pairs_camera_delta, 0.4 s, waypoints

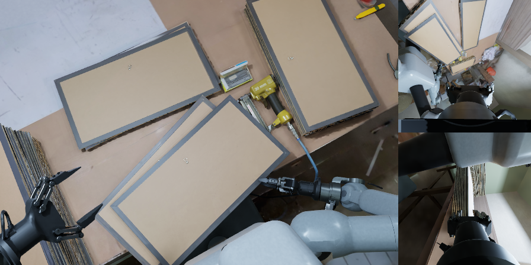R 220 171 1258, -96 -13 24, -18 -35 -92, 46. L -217 109 714, 58 -48 65, -39 -87 -29, 89. Camera 1363, 0 -23 -97

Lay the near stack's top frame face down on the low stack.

R: position x=-60 y=+12 z=+1 rotation rx=+7.4 ry=-10.9 rz=-0.4 grip=-1 | L: position x=+0 y=+0 z=+0 rotation rx=-0.1 ry=-0.4 rz=+0.1
